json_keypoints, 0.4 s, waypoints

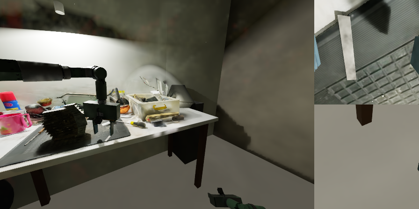R 685 -409 -473, 74 -2 -67, -2 -100 1, 86. L 611 264 43, 5 8 -100, 5 100 8, 73. Base. Camera 118 -1 301, 97 0 -23, 0 -100 0
{"right": {"points": [597.0, -407.0, -392.0, 686.5, -356.5, -473.4, 684.5, -462.2, -472.5]}, "left": {"points": [605.9, 254.7, 162.8, 613.6, 310.4, 47.0, 609.1, 217.8, 39.5]}, "base": [0.0, 0.0, 0.000]}

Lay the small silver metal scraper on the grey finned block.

{"right": {"points": [597.0, -407.0, -391.9, 686.5, -356.6, -473.4, 684.5, -462.4, -472.4]}, "left": {"points": [617.7, 251.8, 159.9, 618.8, 298.2, 40.0, 616.8, 205.5, 39.9]}, "base": [0.0, 0.0, -0.001]}
